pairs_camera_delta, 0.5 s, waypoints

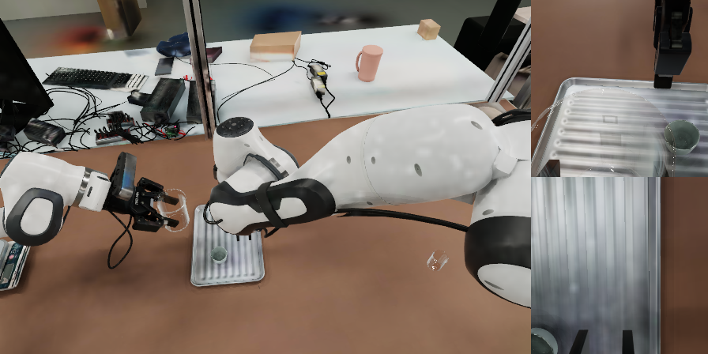R -55 148 868, 1 68 73, 100 -8 6, 27. L -227 89 851, 77 32 55, 17 73 -67, 64. Camera 810, 0 -68 -73

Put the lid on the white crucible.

R: position x=+92 y=-34 z=+31 rotation rx=+0.2 ry=+0.0 rz=+0.0 grip=-1 | L: position x=+95 y=+3 z=+36 rotation rx=-0.3 ry=+10.1 rz=+10.6 grip=-40
